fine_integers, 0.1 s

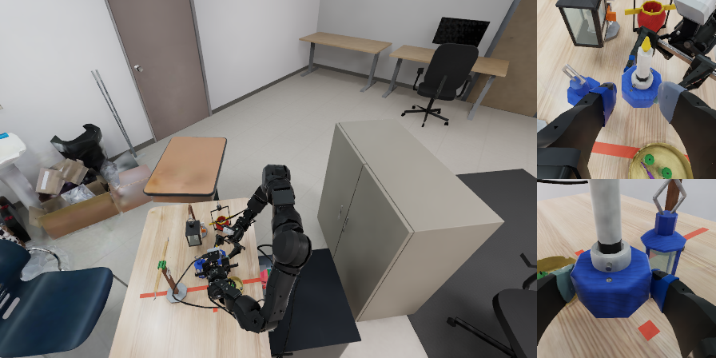R 264 -89 90, 58 81 -7, 81 -59 -2, 60. L 269 -31 177, 13 -90 -41, -99 -14 -1, 35. Camera 123 560 1116, -10 -74 -66, -99 13 0
26395,-8879,9023,-17209,-8569,-15897,6007,26944,-3120,17707,16377,-14289,10667,3546

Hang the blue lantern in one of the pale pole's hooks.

26401,-8917,8993,-17224,-8572,-15894,4746,29311,-2036,17990,19044,-13387,11222,4234
